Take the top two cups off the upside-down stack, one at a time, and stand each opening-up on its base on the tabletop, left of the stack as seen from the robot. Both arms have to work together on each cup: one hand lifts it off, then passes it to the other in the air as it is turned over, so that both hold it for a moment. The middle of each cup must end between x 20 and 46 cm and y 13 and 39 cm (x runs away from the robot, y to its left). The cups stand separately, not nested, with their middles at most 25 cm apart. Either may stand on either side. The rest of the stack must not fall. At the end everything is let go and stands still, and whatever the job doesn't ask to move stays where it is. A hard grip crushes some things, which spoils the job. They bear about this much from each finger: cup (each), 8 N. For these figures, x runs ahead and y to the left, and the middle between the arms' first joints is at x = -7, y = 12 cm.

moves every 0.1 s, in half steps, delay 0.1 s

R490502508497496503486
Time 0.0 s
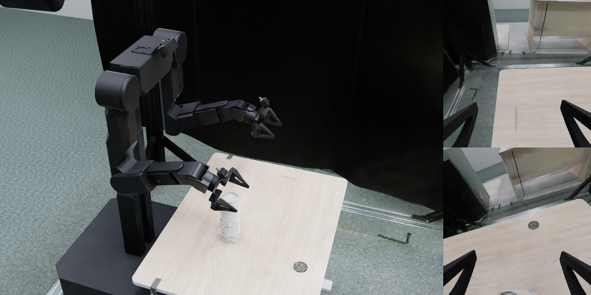C535 R518775573588536470459531414099e408788611 L556773677587535466464499407099e451786728

R481502517493490509486
R459504523486484515493
R449500531483480517500e438488458
R444498533481478517500e435486455
R449496535481476517500
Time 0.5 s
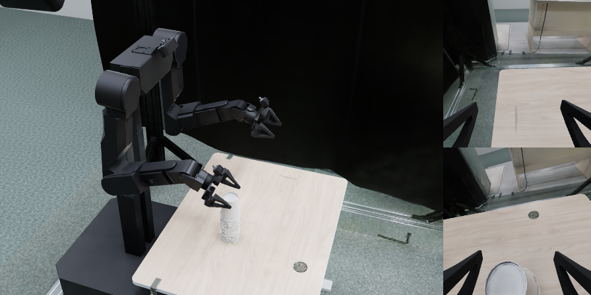C535 R511777578587545478466520408085e400786607 L556773677587535466464499407099e451786728

R468494522489486510500
R473494520490488508500
R472498523491486510500
R469500521489488510500
R476498517490490508500
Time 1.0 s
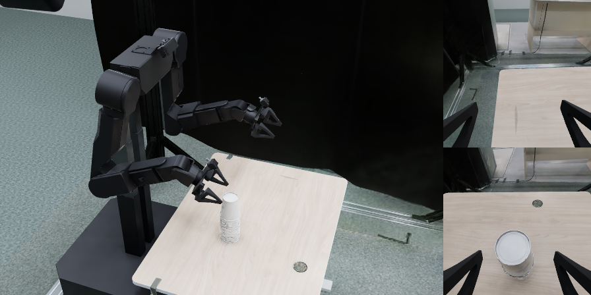C535 R502777583584553484476509403085e391784601 L556773677587535466464499407099e451786728

R483498517493490505500
R483498512493492505500
R483500512494494506500
R486498514495492504500
R485498512495492504500
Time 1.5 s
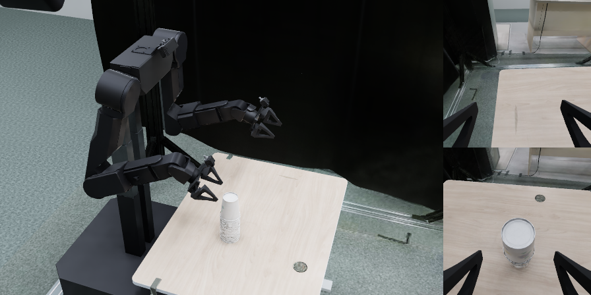C535 R498777586582556487482503402085e388782599 L556773677587535466464499407099e451786728

R486500509495494504500
R493498509
R496498508
R498498505
R498498505
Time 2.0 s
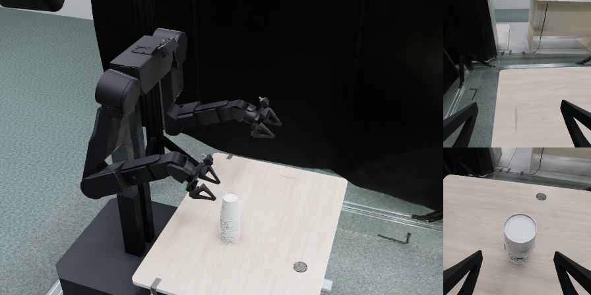C535 R497777587581557488485501401085e386781597 L556773677587535466464499407099e451786728

R498500505
R498500505
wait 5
R513510493
R526524489
R537536485
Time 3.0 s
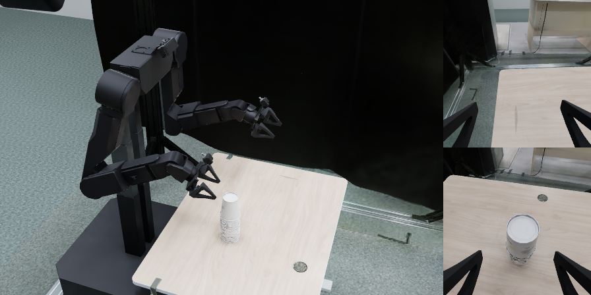C535 R497778587582556489486501401085e386781597 L556773677587535466464499407099e451786728

R545538482
R541530485
R533522490
R529520492
R527516493
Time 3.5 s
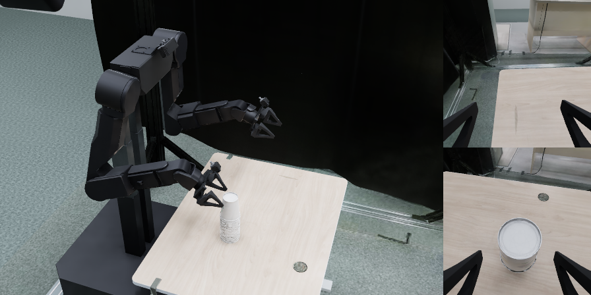C535 R503784585581557489486500401085e390782595 L556773677587535466464499407099e451786728

R526514495
R524512496
R524510496
R527510497
R525510498
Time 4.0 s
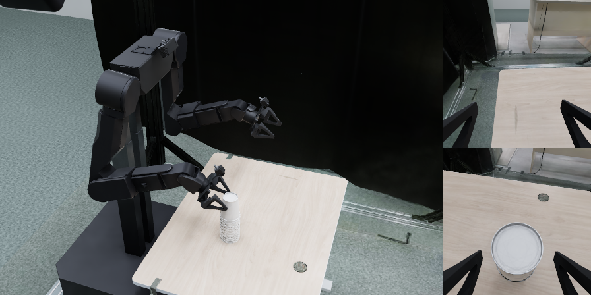C535 R507787584581557488486499401085e393783595 L556773677587535466464499407099e451786728

R520506502
R515504501
R513500502
R513500500
R513500500
R513500502
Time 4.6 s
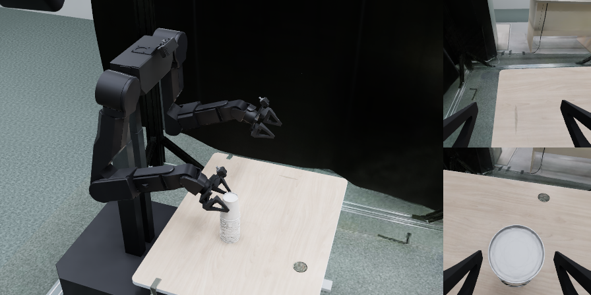C535 R508788583581558488486499401085e394783594 L556773677587535466464499407099e451786728

R511500500
R504500501
hold
hold
hold
R500500500500500500480
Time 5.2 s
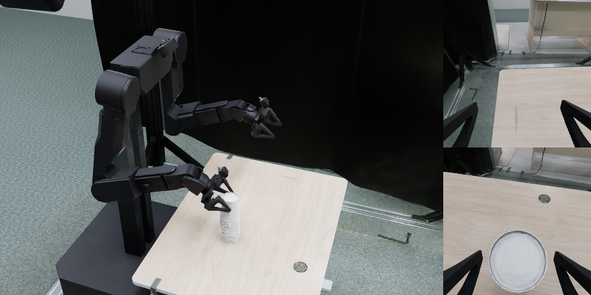C535 R509788583581557488485500401085e396783595 L556773677587535466464499407099e451786728

R500500500500500500480
R500500500500500500490
hold
hold
hold
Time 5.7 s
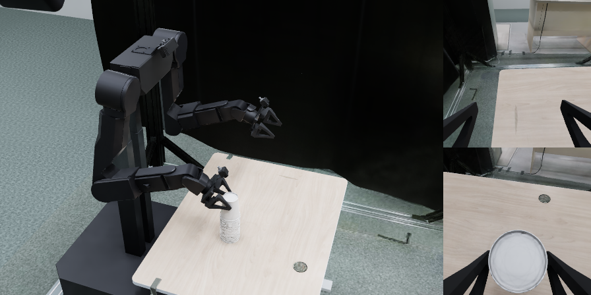C535 R509788583581557488485500401064e396783595 L556773677587535466464499407099e451786728

R500500500500500500495
R500500500500500500495
hold
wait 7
R500480500
R502458499
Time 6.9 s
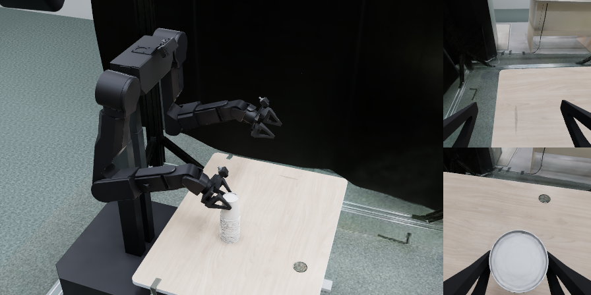C535 R509788583581558488485500401061e396784595 L556773677587535466464499407099e451786728

R502432499 L496500495494502502500
R502408499500500494500 L493498492488504502500
R502406499499500492500 L492498490486504503500
R505406502502500489500 L490500489483506506500
R504408505507500489500 L483502483477508508500
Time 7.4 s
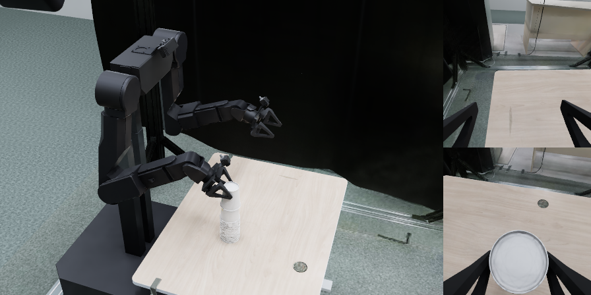C535 R510775584579560489486500401061e403784593 L555773675585534460461491408099e451786728

R506408506507500489500 L484504485477506508500
R514436521519498483500 L478504480472508510500
R520466531531496479500 L475504477467510510500
R518494534534496482500e499508532 L476506479465510510500
R518504532536496483500e494508532 L475510477466510512500
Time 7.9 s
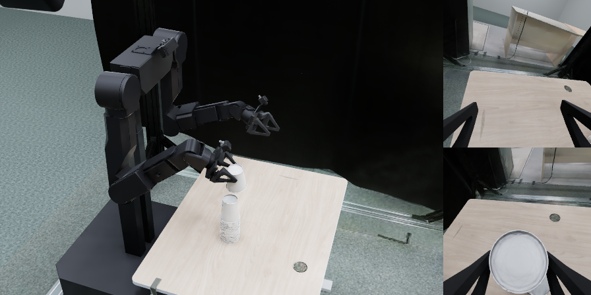C535 R514760590586550501490518402061e411785595 L551770669579526444453466418099e448787727

R516516528536498487500 L477512478469510513500
R514522529536498489500 L476514475467512514500
R514522533538496488500 L477512478467510514500
R514520529536498489500 L477514476467510514500e484498503
R515522531536496489500 L477512476466510512500e486498507
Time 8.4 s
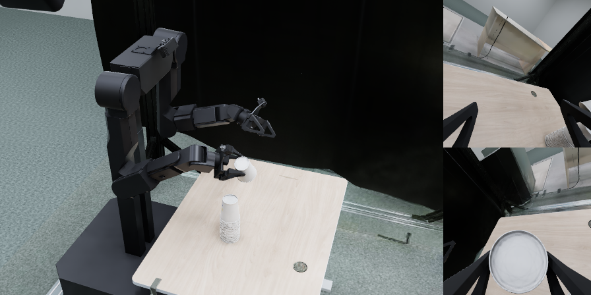C535 R521759599593532517500548412061e412787603 L546768663570512430449439439099e444787725

R516520533538496488500e490502525 L474518473469514513500
R516524526537498491500e486502515 L476518475469514513500
R513524531535494490500 L476516475469512513500
R516524539536494489500 L475516473467512516500
R518526538539494490500 L474514469467514514500e491500499
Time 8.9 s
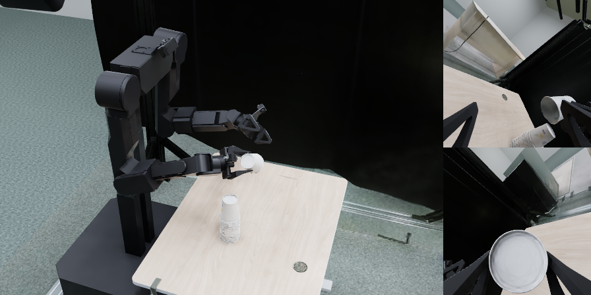C535 R527759606596510528513572432061e412788609 L541767657561494421449421467099e443787725

R518524538538494488500e492500507 L474514469467514514500e498500505
R518526532536496489500e492500494 L474518469469514515500
R515528541533492490500 L476520475471514513500
R515530531533494492500 L476518475469514513500
R518526532533494492500e503500497 L492510454475510513500
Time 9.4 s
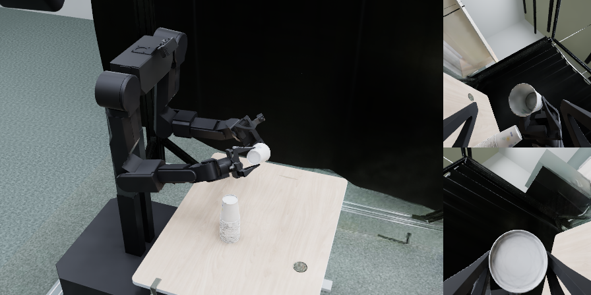C535 R532760615594485532528586458061e414788614 L536766651553473419454411500099e443787723

R517520530529496492500e505500483 L506498440482506510500e532504478
R511520526520494495500 L513486442485506505500e544502486
R506514504510498499500 L512482462491508499500
R505506502508498497500e503498471 L518492479
R504502505509498497500e504498463 L517496481
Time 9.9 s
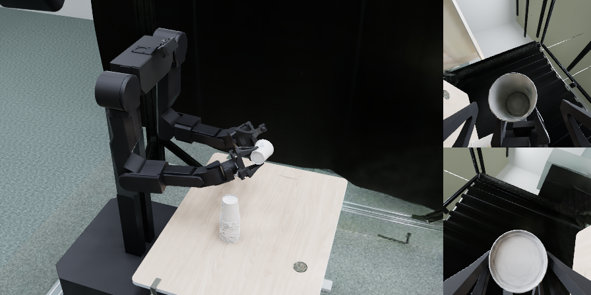C535 R536762621592473529534591478061e416788614 L536765640550465421460410514099e447788718

R505508507504496499500 L518490479e536498504
R501508497506498498500 L515486478e538498510
R502506499506498498500 L510494480
R503504501506500498500e502498470 L513496489
R502502499e502496465 L513496489
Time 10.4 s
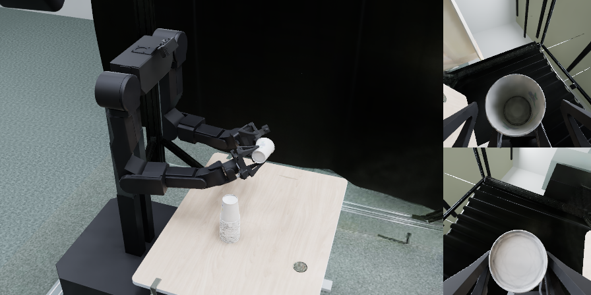C535 R537763623590468528538591484061e417788611 L539763636550465421460410515099e452788718

R499506503500496500500 L512494487e528498507
R500506494 L512494485e529496511
R500504494 L506496492
R500500494e500498483 L506500500
R500500494e500498483 L504500501
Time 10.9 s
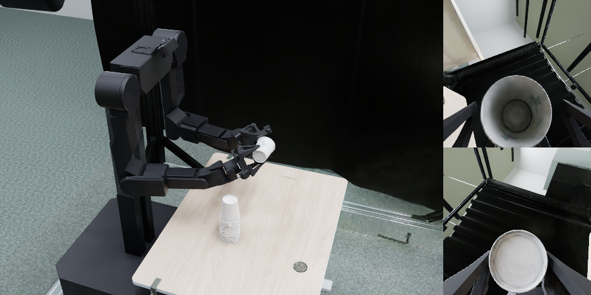C535 R538763624590467528538591486061e418788608 L540763633550465421460410515099e456787719

R498502494 L504500501
R497504491 L504500501
R497504491 L504500501
R498502494 L504500501
L504498501
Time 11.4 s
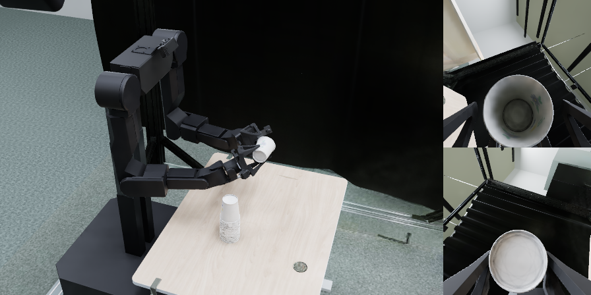C535 R537763624590467529538591486061e418787607 L540763634550465421460410514099e456787719

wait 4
L500502500
L502506499
L502504499500500500478
L500502500500500500478
L500498500500500500488
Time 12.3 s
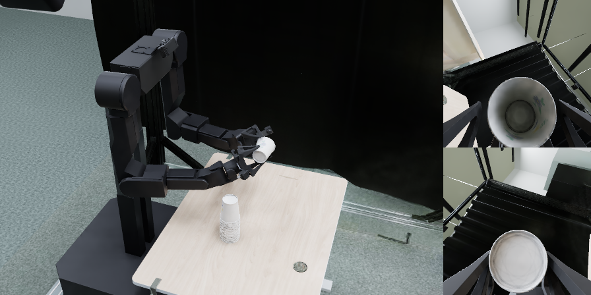C535 R537763623590467529538591486061e418787606 L541764633550466421460409514082e457787719

hold
hold
L498496501
L498496501500500500495
L500498500500500500495
hold
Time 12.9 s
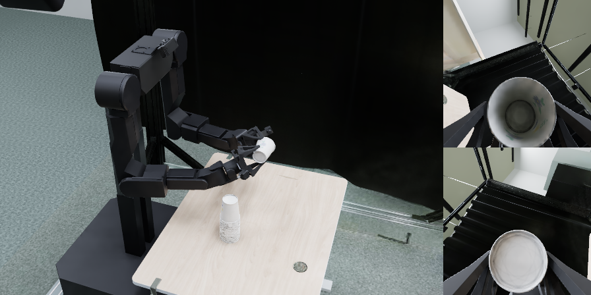C535 R537763623590467529538591486061e418787606 L541764633550466420460409514074e457787719

hold
hold
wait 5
R500498500501500497525
R500498500501500497525
R503504501501500502515
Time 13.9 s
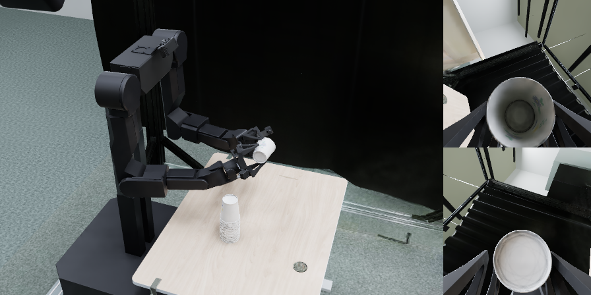C535 R537762623589466529540591486077e418787606 L541764633550466420461409514072e457787719

R503506501
hold
hold
hold
R478508493 L507500521
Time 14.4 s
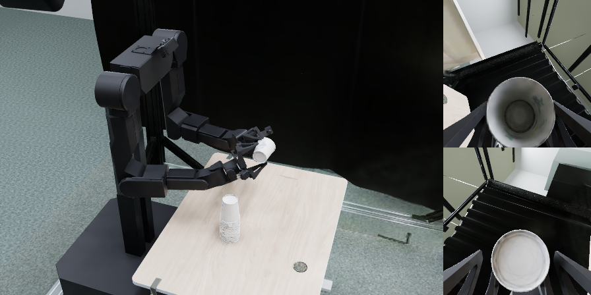C535 R537763623590466529539591486084e417787606 L541764633550466420461409514072e457787719

R454516484 L514500540
R433518473487502507500 L516510545511498496500
R425512461475504513500 L517514543519496493500
R449488469480502503500 L506508523513498495500
R466468476477502502500 L501514510521498493500
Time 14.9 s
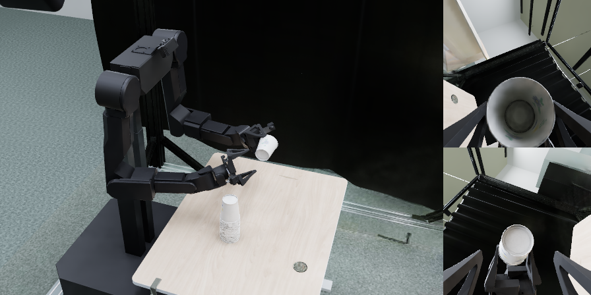C535 R527768619592475531533592478084e407786602 L544765641550470419459409509072e459786725

R473474478470504511500 L498524501532498489500
R463462473465504510500 L499526504534498488500
R460468465464506511500 L498526501536500487500
R462470471465504510500 L499524496536500487500
R461474474465504510500 L501520497533500486500
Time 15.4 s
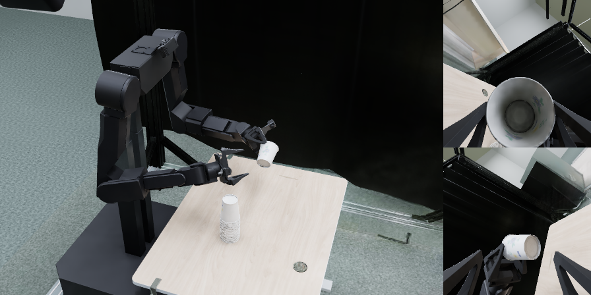C535 R521765612595495532520587454084e400784593 L546773642550490414452414482072e461785731

R462480471464504511500 L501516497533500486500
R463484473466504512500 L501520496536500487500
R463488473464504513500 L499518496533500486500
R463490475466502512500 L499516496533500486500
R464496477466502512500 L499520498536500487500
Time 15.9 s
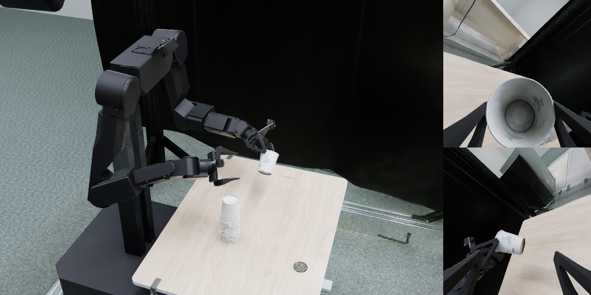C535 R514764604595518526506571429084e396780584 L546780642552513415444430456072e465783735

R464502477464504513500 L501518496533502486500
R462510484467502516500 L502516495533502486500
R462512484467500516500 L503520497534500488500
R465516480467500514500 L501518496533500486500
R465520480467502514500 L499520496533500486500
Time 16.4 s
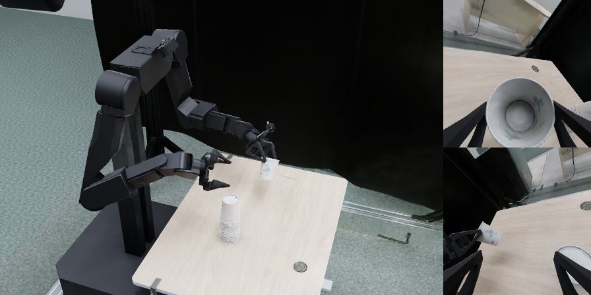C535 R507768596592537513494546411084e392775575 L547788642554534423439454436072e470782736

R464526481466502517500 L499520496534500488500
R465528485467500516500 L501520496534500488500
R466532482467500516500e478484487 L502518495534502488500
R465538480468502518500e478488491 L503522497534500488500
R469536485476502515500 L503540497530500489500e507502485
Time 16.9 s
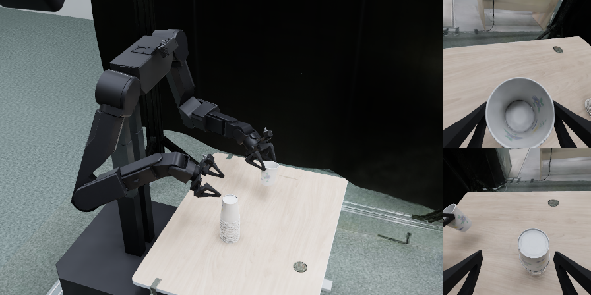C535 R500775589586551496486515402084e388770569 L548794642560550437436483425072e474781735

R475528490481500513500 L499554496524500491500
R481524488484502510500 L497562497520498497500
R487518494491500505500 L490540489509500501500
R489514500498500505500 L491530486
R492508501 L493528487501500502500
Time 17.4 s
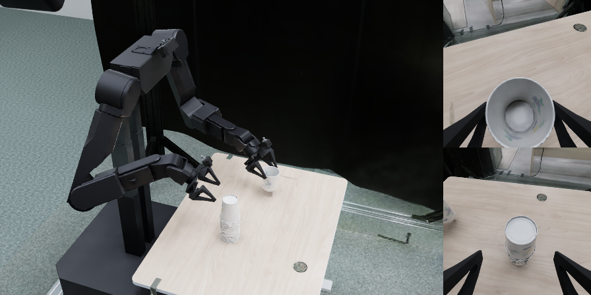C535 R497779586582556488484502401084e386769568 L549803644564556447436500423072e476781733

R494506502 L490534489
R496504501 L489528487
R496504501 L490524489
R496504499 L490524489
R496504499 L488526489
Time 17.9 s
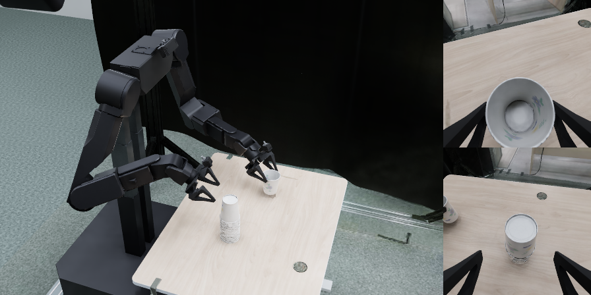C535 R496779587582556488484502401084e386769568 L550808644564557448436501423072e476781733

L487526488
L487522488
L485516488
L485510488
L487508488
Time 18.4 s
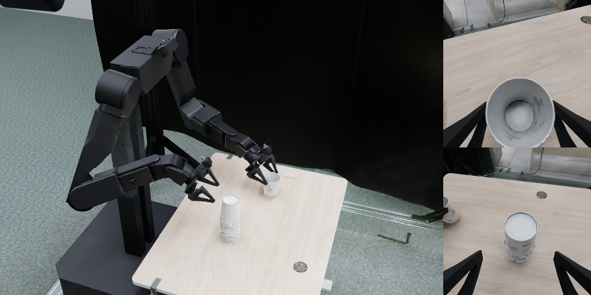C535 R496780587581557488484501401084e386769568 L550810644564557448436501423072e476781732

L487506488
L487508488
L490506491
L494506496
L496504499
L496504499
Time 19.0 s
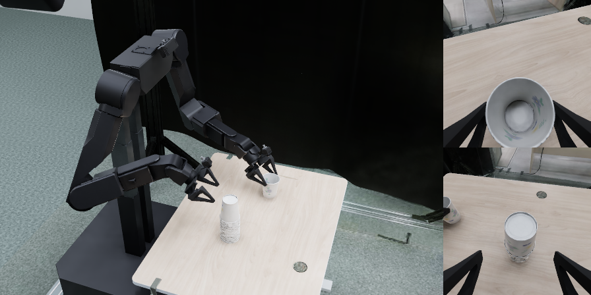C535 R496780587581557488484501401084e386769568 L549810642563557447436500423072e475781731

L496502499
L496504501
L496502501
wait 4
L500500500501500497527
L500500500502500499527
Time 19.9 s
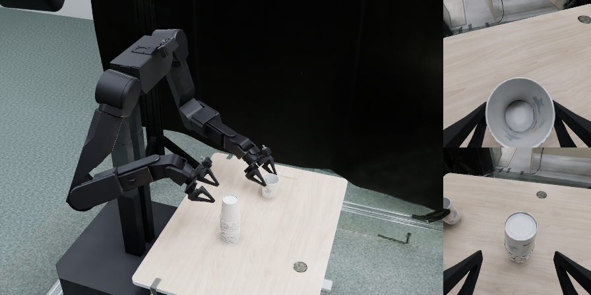C535 R496780587581557488484501401084e386769568 L549811642563557448436501423077e475781731

L499502498500502500517
hold
hold
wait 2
R516512497 L493484509
R530522494 L485468516
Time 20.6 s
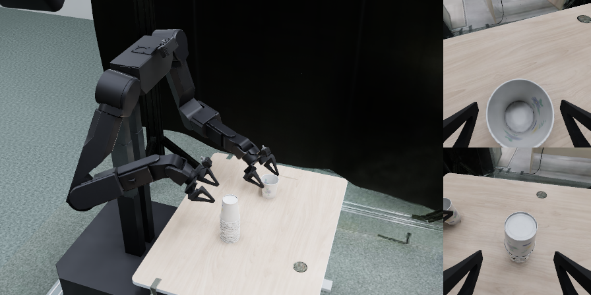C535 R496780586581557488484501401084e386769568 L549811642563557447435501424098e475781732

R545532490 L478440516
R557526488 L483426525
R549520495 L491432522
R540520499 L495434517
R539516501 L500442517
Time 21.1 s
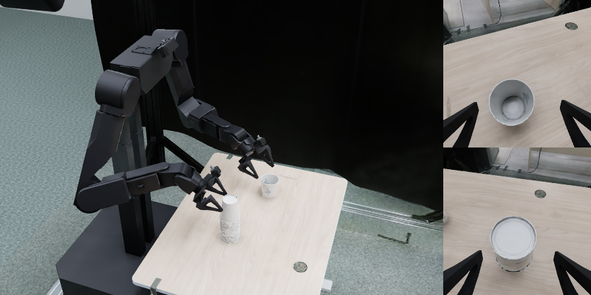C535 R503788583580558486484499401084e392771568 L543799643561558446434499425098e473781735

R539512501 L502442518
R535508502 L506448517
R525500504 L509464514
R517496505 L510468511
R513490508 L511470513
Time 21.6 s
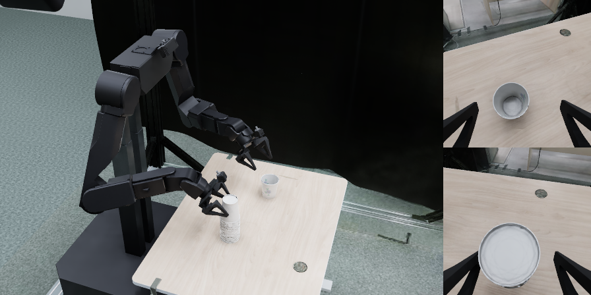C535 R508792582580558486483499401084e395772568 L541791644561558446434499425098e473781736

R513490508 L511466513
R513490508 L513468512
R513490508 L514468514501496496500
R510492505 L515468512501498496500
R505496502 L516464509499498492500
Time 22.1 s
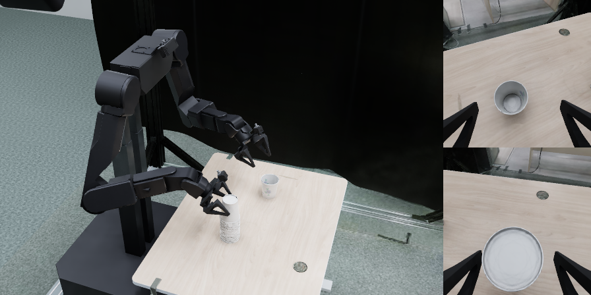C535 R509791582581558487484500401084e396772569 L539788645560559447435498424098e473781736

L516468509499498492500
L516474509500498494500
L518478508
L518480508500498494500
L518480508500498494500
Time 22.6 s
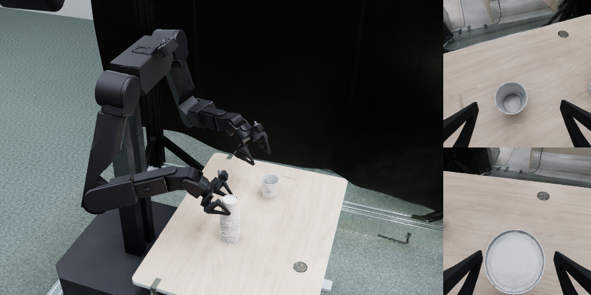C535 R509791583581557487484501401084e397772569 L539786646561559447435499424098e474781736

L518482508
L515484507
L508492504
hold
hold
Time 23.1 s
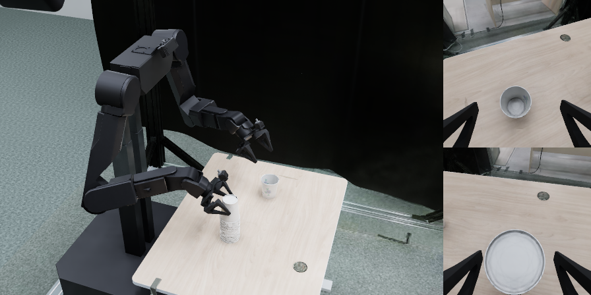C535 R509791583581557487484501401084e397772569 L541784646562557447435500424098e475780736

hold
R501500504
R503500508
R502500506498500501480
R499500504498500501480
R498500501497500499489
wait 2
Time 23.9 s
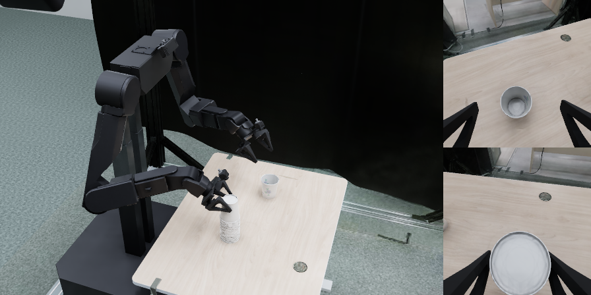C535 R510791584581557488484501401063e397773569 L542784647563557447435500424098e475780736

hold
R496502501498500501495
R498502501500500500495
hold
hold
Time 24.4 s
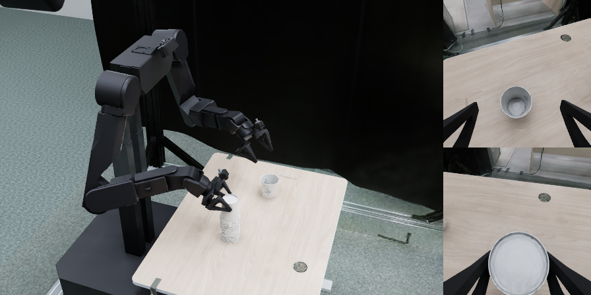C535 R510790584581557487484500401060e397773569 L542784647563557447435500424098e475780736

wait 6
R500480500
R500460500
R502434499 L498498501494500502500
R508410497 L496496499489502504500
R511398496497498491500 L494498502485502505500
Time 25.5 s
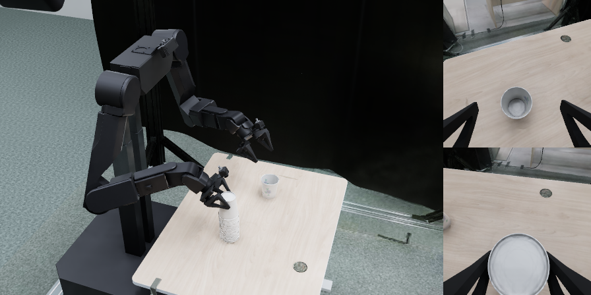C535 R508787585579561489484502401060e399773569 L542783646563556446435499424098e475780736

R511398496499498490500 L491502503482500509500
R509400497502498489500 L486506503477500512500
R511400500504498488500 L482510502477502512500
R517432513515498484500 L480510503473502514500
R526460527528496477500 L482506502467502516500
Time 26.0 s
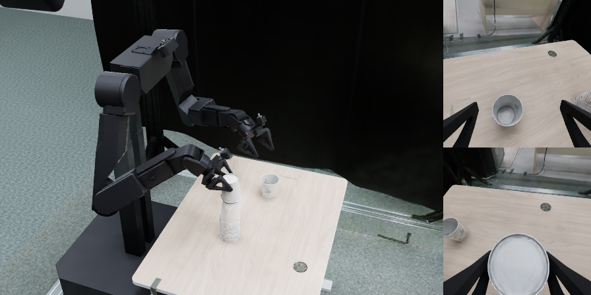C535 R511768587581558493486508401060e405773567 L542780646559547435435481427098e472780738

R523488530533496480500 L480508505466500517500
R522498532534498482500 L480512505466500517500
R518512527534498488500e491528552 L480512503464502519500
R521514529536496487500 L482514502464500519500
R521510524535500485500 L484516502466500518500
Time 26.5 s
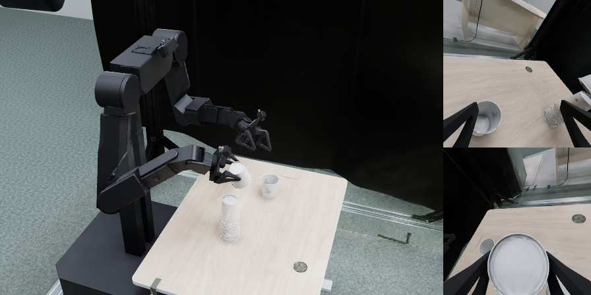C535 R517763596591540512495538408060e406777575 L540775646554528421436453440098e465781741

R519516525534498488500 L480516497465502521500
R521516529534496488500 L482516498465500521500
R521516524534498488500 L483514500462500520500
R522516526535498490500 L480518498462500520500
R522518526535498490500 L483520500465500521500
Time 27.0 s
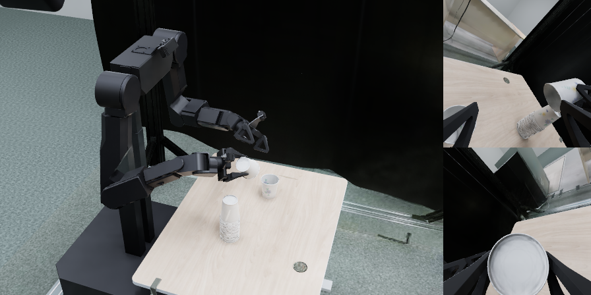C535 R523763604595520525507565424060e407782586 L537772646549506413440430461098e458782741

R523516528536496487500 L484518497463500522500
R522518526534496488500 L484516497465500521500
R522520526534498488500 L484518497463500522500
R523520528536498489500 L483516500462500520500
R523522528536496489500 L485518499463502522500
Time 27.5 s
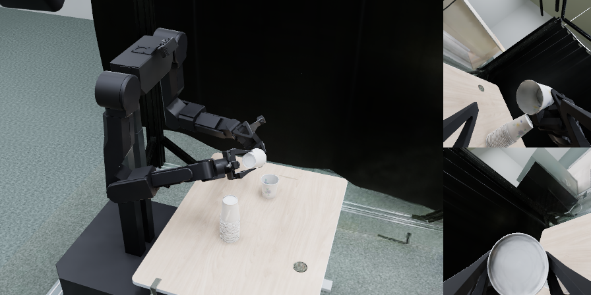C535 R529762613595495532522583448060e409785596 L535770646547483414448415489098e454784737

R523522528534496488500 L485518499465502521500
R524522525533496490500 L498510477473500518500e479514448
R523518524529496492500 L509504461478498516500e492514437
R521512518521498493500 L514492457479498512500
R519506510513498495500 L518488462487500507500
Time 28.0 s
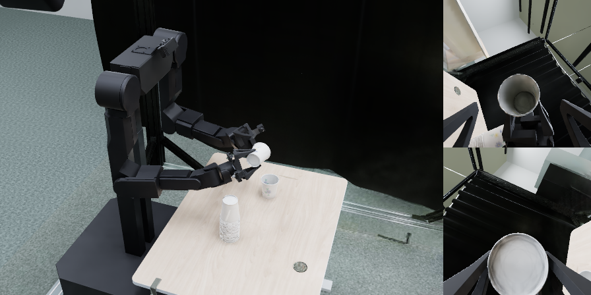C535 R533765620592475531533591474060e413787605 L535769643550468419458410510098e451786729

R516498509511498496500 L518490466493502505500
R512496509509498495500e515498484 L509494467495502504500
R510496509507498495500e513498478 L507498472495500504500
R508498510 L504498475495500504500
R507500495501498497500 L502498476
